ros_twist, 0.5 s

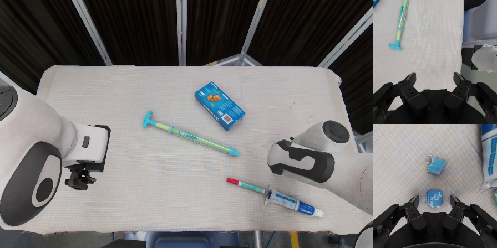R 437 -380 23, -1 -1 -100, -78 63 0, 72. L 331 243 309, -1 -1 -100, -100 -1 1, 85. Camera 233 3 870, 37 1 -93, 6 -100 1

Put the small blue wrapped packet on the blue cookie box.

right_twist: {linear: {x: 0.000, y: -0.001, z: 0.000}, angular: {x: 0.00, y: 0.00, z: 0.00}}
right_gripper: {position: 0.072}
left_twist: {linear: {x: 0.000, y: 0.000, z: 0.000}, angular: {x: 0.00, y: 0.00, z: 0.00}}
left_gripper: {position: 0.085}
